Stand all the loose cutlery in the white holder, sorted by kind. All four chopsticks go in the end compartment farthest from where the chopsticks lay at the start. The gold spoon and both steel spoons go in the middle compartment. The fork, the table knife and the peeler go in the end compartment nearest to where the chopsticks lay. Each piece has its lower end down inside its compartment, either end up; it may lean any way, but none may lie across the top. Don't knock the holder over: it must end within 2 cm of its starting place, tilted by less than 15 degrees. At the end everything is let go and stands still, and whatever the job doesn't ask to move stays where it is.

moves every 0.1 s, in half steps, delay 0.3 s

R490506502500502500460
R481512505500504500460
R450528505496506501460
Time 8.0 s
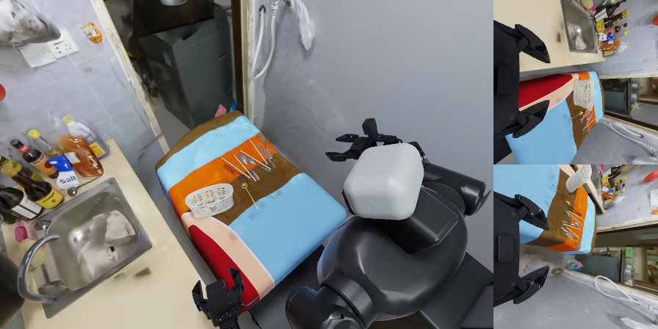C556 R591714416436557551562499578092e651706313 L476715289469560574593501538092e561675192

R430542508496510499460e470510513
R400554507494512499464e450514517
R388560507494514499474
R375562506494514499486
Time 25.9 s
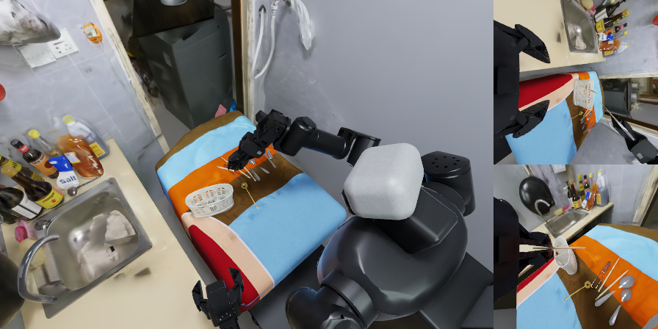C556 R484695374439577480579557479005e604678378 L476715289469560574593501538092e561675192

R446456457448528503496
R449476462447530501496e459508464
R449486464450528503496e465512459
R460522479464522500496
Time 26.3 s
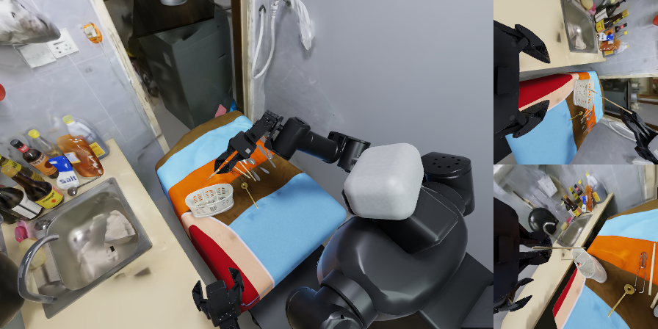C556 R473684364432565466570545444005e594678373 L476715289469560574593501538092e561675192

R467550485471516499496
R481572497485510496496
R490580504495504497496
R492580499
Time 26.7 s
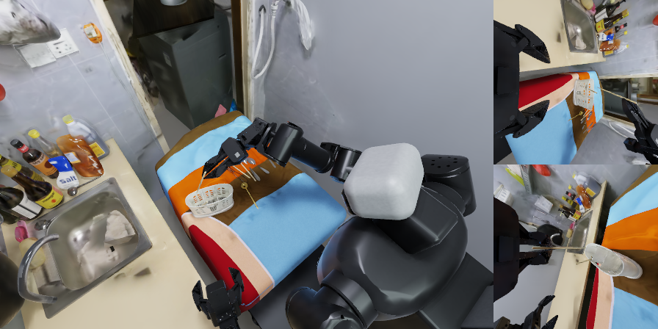C556 R464684358425552460558525423005e588681365 L476715289469560574593501538092e561675192

R492584501
R492580499
R494580499
R496560499
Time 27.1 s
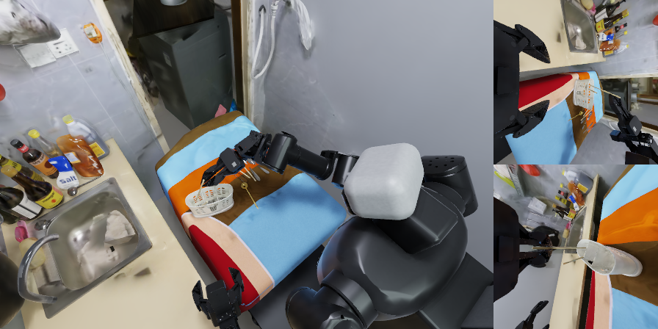C556 R461698358424551460556521420005e589685362 L476715289469560574593501538092e561675192

R498542500
R498518500
R500508500
hold
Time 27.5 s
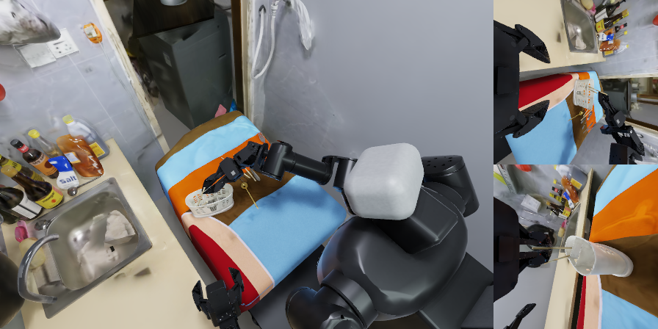C556 R460711358424551460556520420005e591688360 L476715289469560574593501538092e561675192

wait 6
R500500500500500500514
R500498500500500500513
R507486505500500500510
R514476508
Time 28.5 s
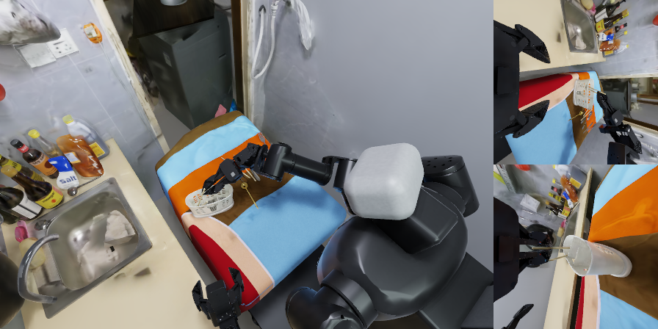C556 R460713358424552460556520420005e591688360 L476715289469560574593501538092e561675192

R531462525517496505500
R541452538532492509500
R543482547548486510500e548502532
R537510548561482512500e550502532
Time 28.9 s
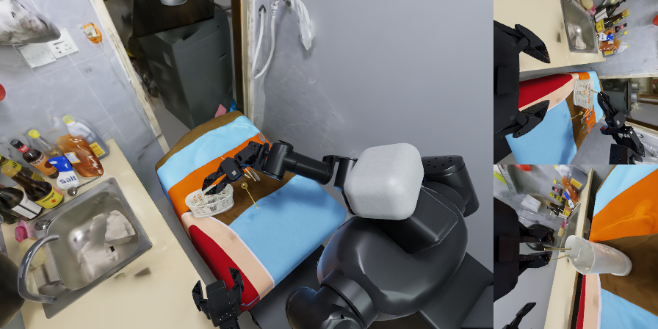C556 R462710359424552461556522421015e593688361 L476715289469560574593501538092e561675192

R535538549565482509500
R535550549566484505500
R534556545565484503508
R532554545565482501508
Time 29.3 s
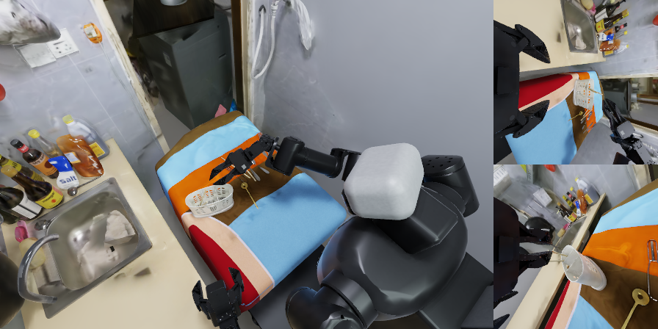C556 R469707368423557473560553441015e602688367 L476715289469560574593501538092e561675192

R536560544564480497506
R536560544566480495500
R540564544565480491493
R542564541565478489493
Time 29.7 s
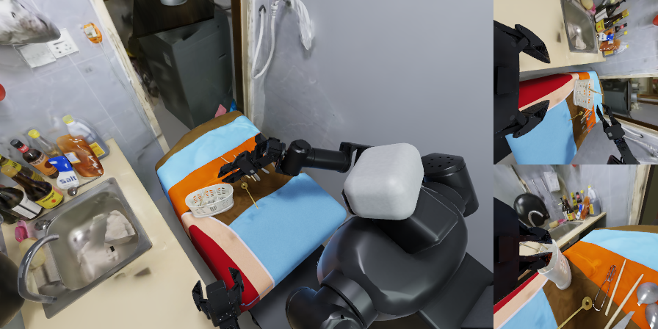C556 R476718378423564492564574479021e612686374 L476715289469560574593501538092e561675192

R546562543562478483495
R550562542561478479500
R552558542559476476500
R558558541558476472500e516490509
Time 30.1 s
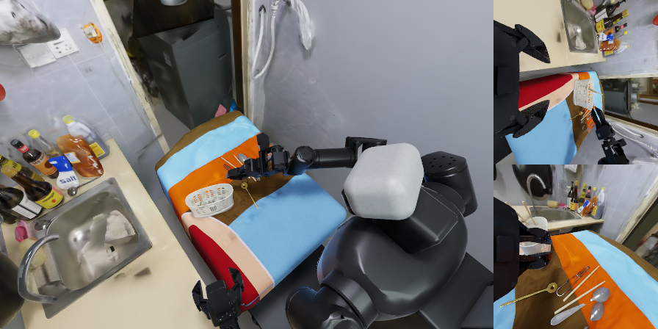C556 R483730387427567512568569524018e618683378 L476715289469560574593501538092e561675192

R559552545556478470500e512492508
R558552543553478468500
R551544534544480470500
R540530532536486475500
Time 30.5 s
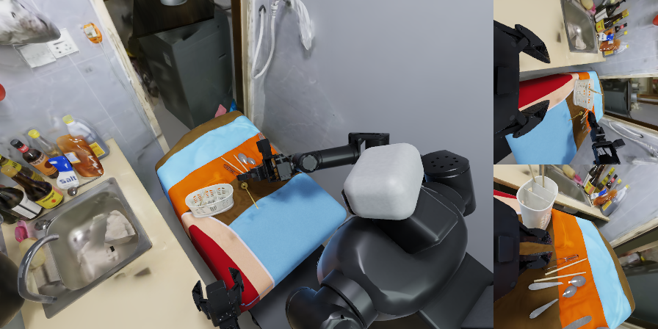C556 R494742394436571530570539560017e621679382 L476715289469560574593501538092e561675192

R526516524526492485500
R517512515517494491500
R510504510507498495500
R503498508
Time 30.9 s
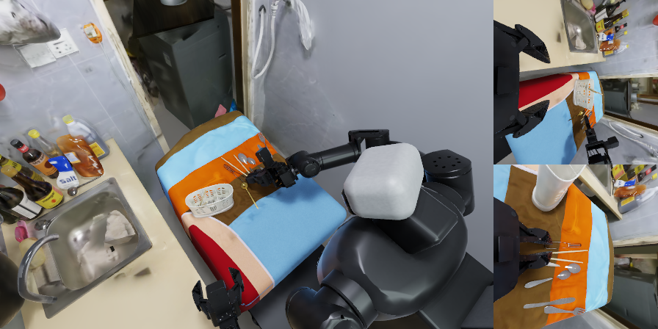C556 R503750400444571543566506575017e621677383 L476715289469560574593501538092e561675192

R501496508
R499496506
R499496506
R501496506
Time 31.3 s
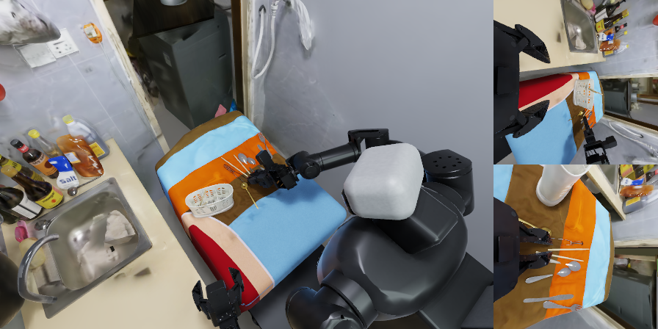C556 R505752401446571545564500577017e621677384 L476715289469560574593501538092e561675192

R501498506
R499498506
R499498506
R499496506
R499496504
R499496504
R499496504
R499496504
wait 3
R490508512
R481516522
R479520520
R482522513
R487522506
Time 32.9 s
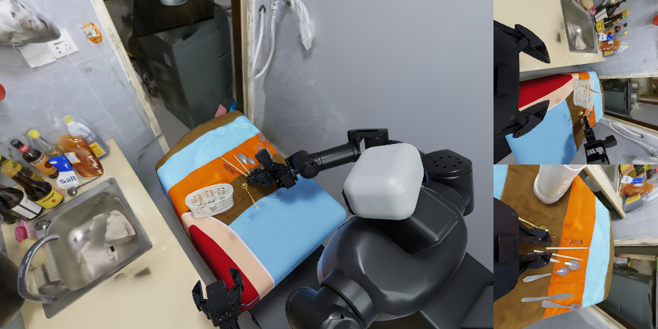C556 R504752403446571546565500576017e620677383 L476715289469560574593501538092e561675192

R492518503
R496514501
R498512498
R499510496500498500483
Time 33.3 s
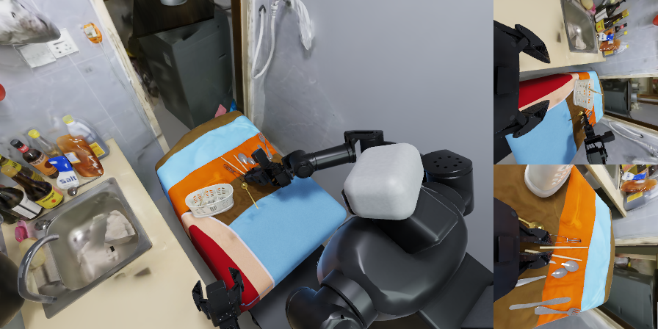C556 R501756407446571546565500576017e616677382 L476715289469560574593501538092e561675192

R503510495500498500483
R503508495500498498489
R502506498
R502498498
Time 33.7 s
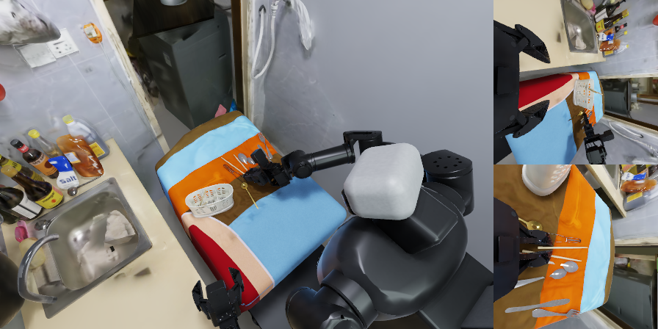C556 R500757407446570546565500576008e615678382 L476715289469560574593501538092e561675192

R503490495
R503470495
R500452500
R496440503e514492508
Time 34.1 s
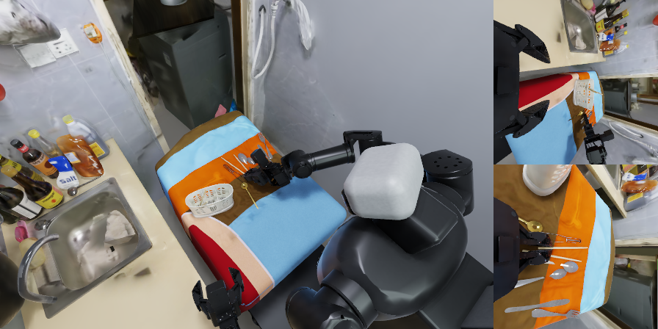C556 R500756407446571545564500577005e615677382 L476715289469560574593501538092e561675192

R496440501e513494506
R498466500
R500490500
hold
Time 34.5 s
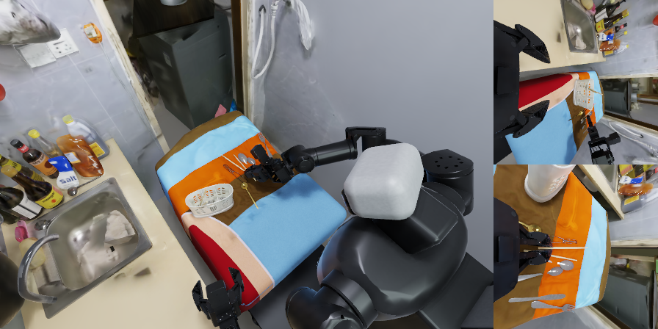C556 R500747406446571545564499577005e617675384 L476715289469560574593501538092e561675192

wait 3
R497492492494504503496
R491484485489508504496
R478458467473514507496
R467436451461520509496
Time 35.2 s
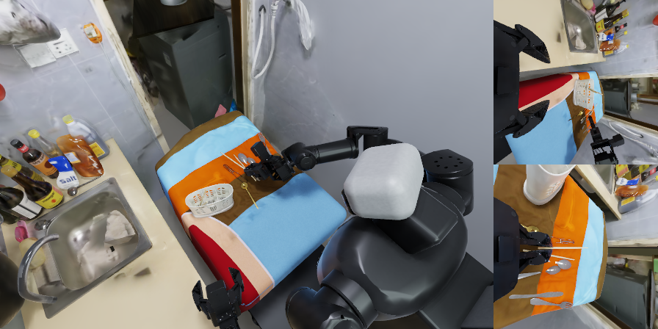C556 R500744406446571545564500577005e618675384 L476715289469560574593501538092e561675192

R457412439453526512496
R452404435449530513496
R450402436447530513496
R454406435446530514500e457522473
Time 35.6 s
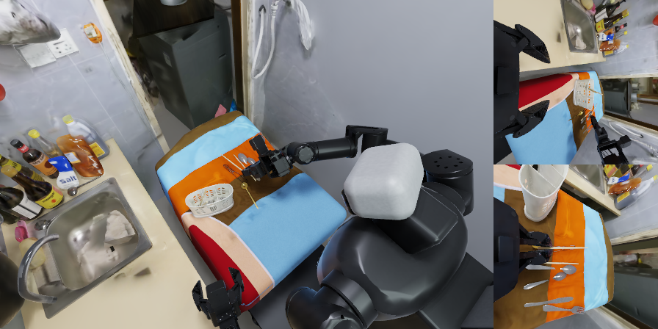C556 R497736399449578535573518566005e615675384 L476715289469560574593501538092e561675192

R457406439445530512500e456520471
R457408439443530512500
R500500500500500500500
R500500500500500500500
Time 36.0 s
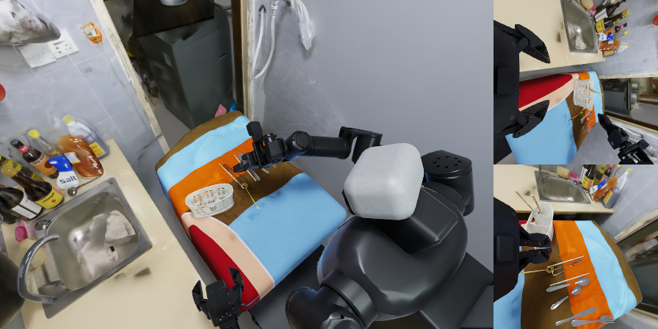C556 R489718386448584516582544537000e608677381 L476715289469560574593501538092e561675192

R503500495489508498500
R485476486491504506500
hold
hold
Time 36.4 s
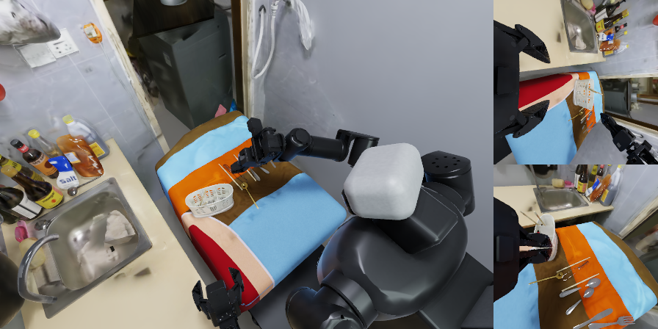C556 R487712382447585508583549525000e605678379 L476715289469560574593501538092e561675192

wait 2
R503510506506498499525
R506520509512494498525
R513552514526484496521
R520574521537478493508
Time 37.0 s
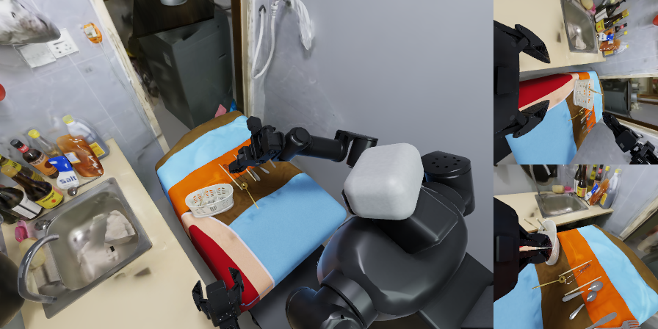C556 R486711381446584507583551523001e605678378 L476715289469560574593501538092e561675192

R529600527549474491500e530500511
R529610527555470490500
R528614520554468486500
R521608517552470485500
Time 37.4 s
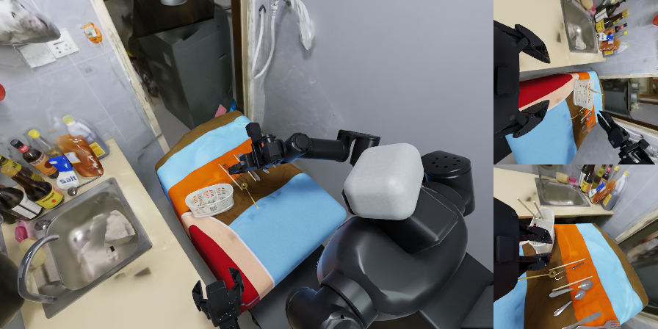C556 R488721386446582519580543542023e608678379 L476715289469560574593501538092e561675192

R514590510544474486500
R509574503535478490500e495522481
R499546496523484494500e495520483
R503536493513492494500
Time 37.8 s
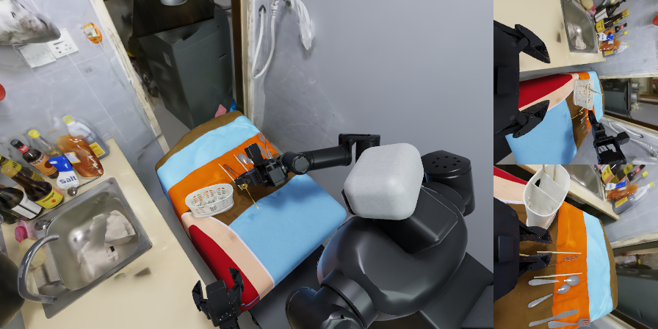C556 R492742391446575538571515569023e611680379 L476715289469560574593501538092e561675192

R499514494506496497500
R499506494
hold
hold
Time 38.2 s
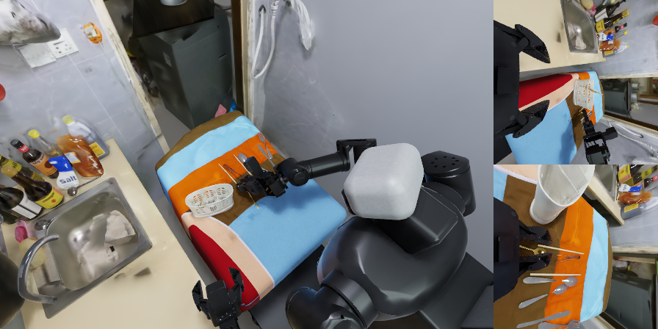C556 R493750392446571545564501576023e610682377 L476715289469560574593501538092e561675192

hold
R487508508
R477516518500498500500
R477520522
R483520519502498500500
R488520510
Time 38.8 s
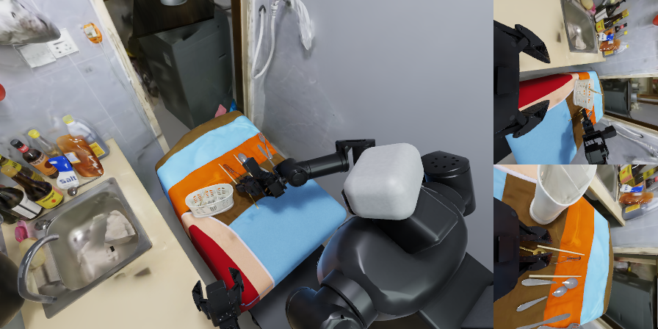C556 R491752392445571544564501577023e609682376 L476715289469560574593501538092e561675192

R489516508
R493510505
R496506503
R500504500500500500476
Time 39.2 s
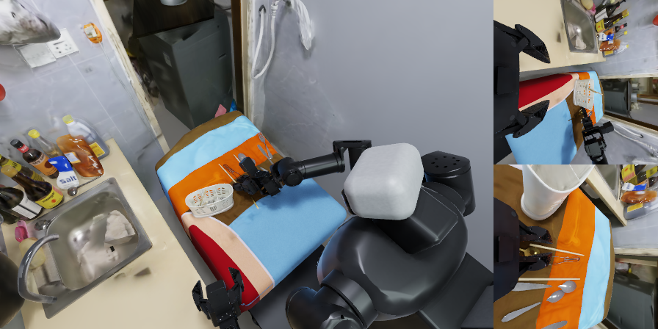C556 R488756395445571544563501578023e606682375 L476715289469560574593501538092e561675192

R502502498500500500476
R500502498500500500484
hold
R502496500
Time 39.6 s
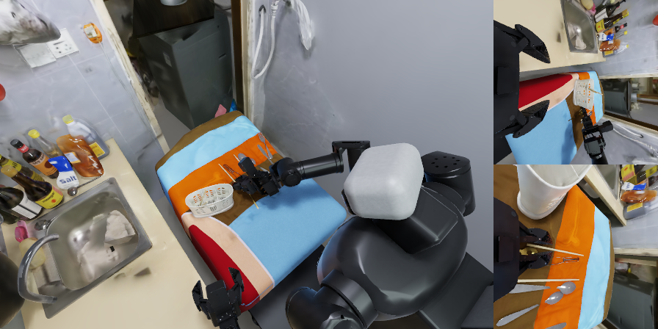C556 R487757396445571544563501578011e605682375 L476715289469560574593501538092e561675192

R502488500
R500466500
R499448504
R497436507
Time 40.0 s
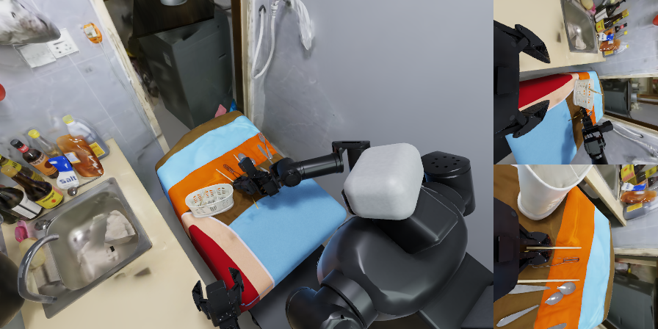C556 R487757396445571544563501578004e605682375 L476715289469560574593501538092e561675192

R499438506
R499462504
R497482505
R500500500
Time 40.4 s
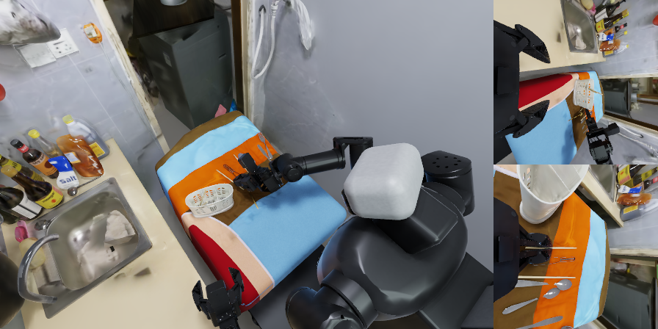C556 R488748395445571543563501578000e606680377 L476715289469560574593501538092e561675192

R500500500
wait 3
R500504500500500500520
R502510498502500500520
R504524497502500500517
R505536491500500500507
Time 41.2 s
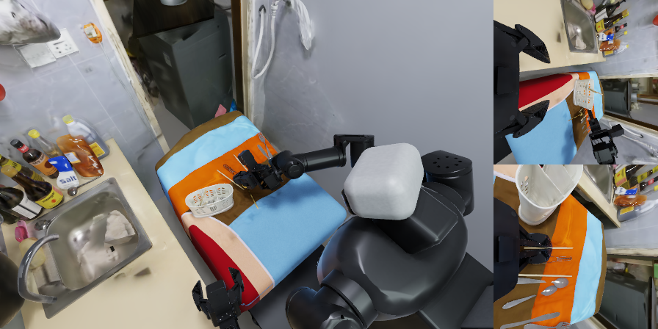C556 R487744396445571544563501578001e606679378 L476715289469560574593501538092e561675192

R507540491
R507540491
R503536493
R503532495
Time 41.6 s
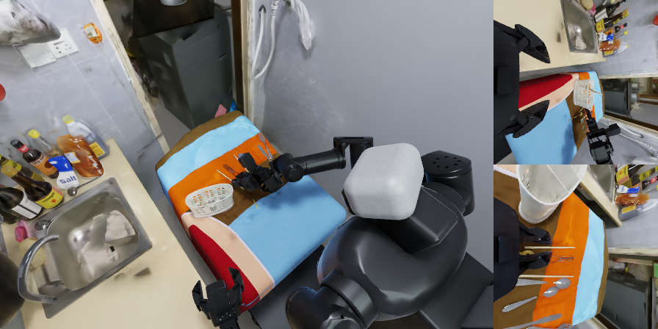C556 R488749395445570545563500578018e606680377 L476715289469560574593501538092e561675192

R502526498
R500522498
R500516498
R500510498
